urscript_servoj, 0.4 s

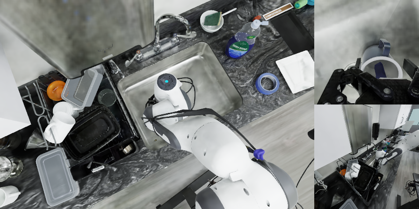R joints -17 58 6 -88 -7 145 18, 669 -140 -46, -1 1 -100, 47 88 1, 88. Camera 491 14 975, 19 -12 -97, -56 -83 0
servoj([-0.2985, 1.0156, 0.0973, -1.5292, -0.1195, 2.5238, 0.3156])
rq_move(2)

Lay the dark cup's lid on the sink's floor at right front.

servoj([-0.2915, 1.0496, 0.0891, -1.4821, -0.1264, 2.5162, 0.3118])
rq_move(0)
